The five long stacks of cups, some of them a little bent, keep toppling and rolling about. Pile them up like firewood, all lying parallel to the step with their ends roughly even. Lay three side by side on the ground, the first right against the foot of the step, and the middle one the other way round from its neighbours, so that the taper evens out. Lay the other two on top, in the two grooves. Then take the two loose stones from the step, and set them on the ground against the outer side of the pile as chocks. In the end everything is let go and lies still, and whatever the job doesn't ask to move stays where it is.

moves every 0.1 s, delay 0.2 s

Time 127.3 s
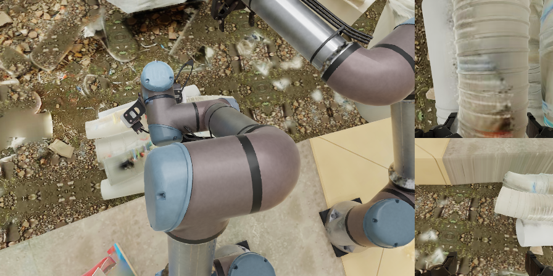C572 R563743402514588455404500471087 L503786345495600499518500402083

L500499501500500500460
L500500500500500500460
L500500500500500500460
hold
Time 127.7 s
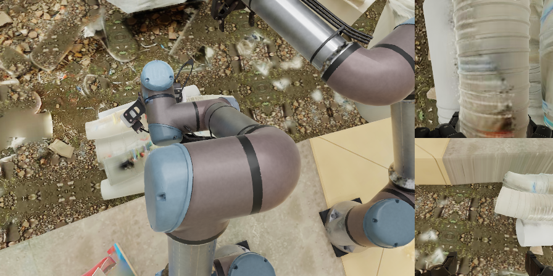C572 R563743402514588455404500471087 L503786345495600499518500402079

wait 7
L500495500
L500490499
L500489498500497499490
L500491496501495499490
L499494495501492498490
L499498494501491497490
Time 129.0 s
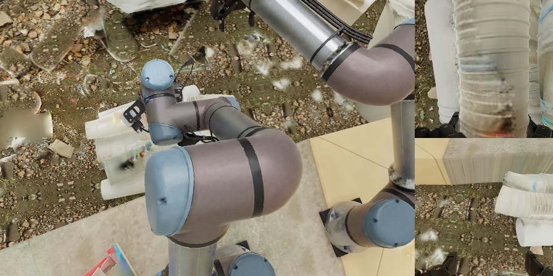C572 R563743402514588455404500471087 L503784345495600499519500402079

L499503493501491497490
L499507494501492497490
L499510496500495498490
L499512497500497499490
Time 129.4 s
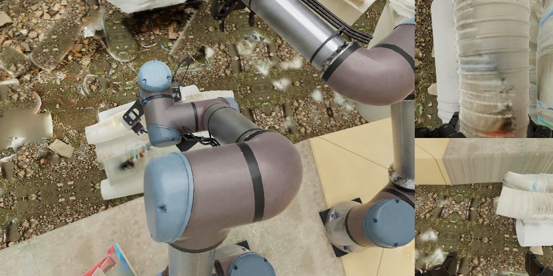C572 R563743402514588455404500471087 L503783344497600500527501404079

L500510498
L500508498
L500505498
L500503498
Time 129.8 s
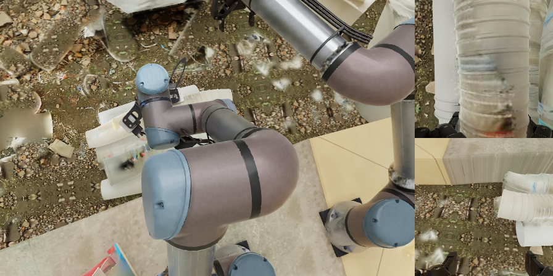C572 R563743402514588455404500471087 L502786343498600500528501404079

L500502499
L500502499
L500502499
hold
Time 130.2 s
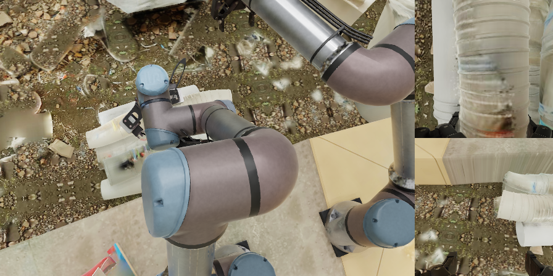C572 R563743402514588455404500471087 L502786343498600500529501404079

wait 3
L500500499500500500514
L500500499500500500508
L500499499500500500508
L500499499500500500508
L500498499499500500508
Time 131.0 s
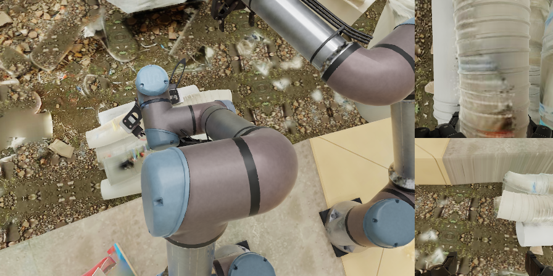C572 R563743402514588455404500471087 L502786343498600500529501404083

L500497500
L500487500
L500477501
L500462502
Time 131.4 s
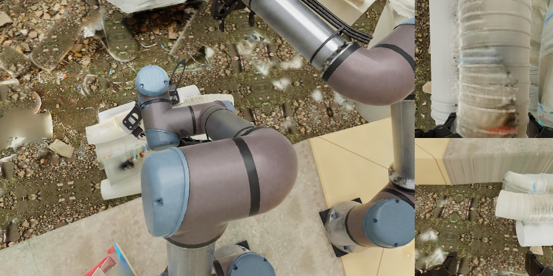C572 R563743402514588455404500471087 L502786342498600499529500404087

L501450502
L501437502
L501427502
L501420502
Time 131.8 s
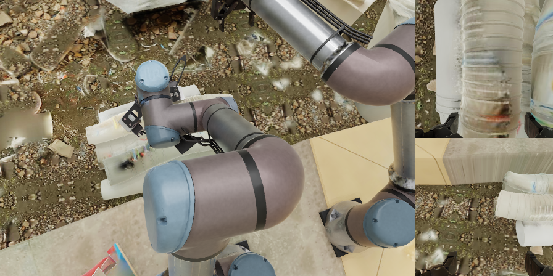C572 R563743402514588455404500471087 L503777342498600499529500404087

L501415502
L501418502
L501423501
L501436501
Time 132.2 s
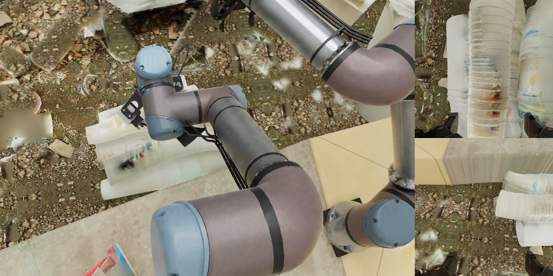C572 R563743402514588455404500471087 L503759343498600499529500404087

L501449501
L501465501
L501478501
L501487501
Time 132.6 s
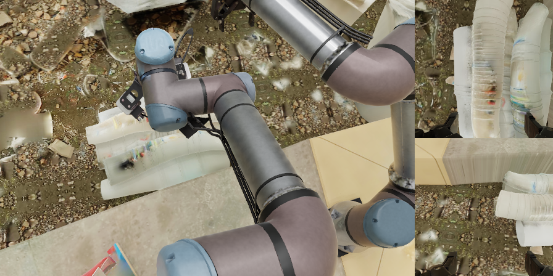C572 R563743402514588455404500471087 L503745343498600499529500404087

L501492501
L500495501
L500498501
hold
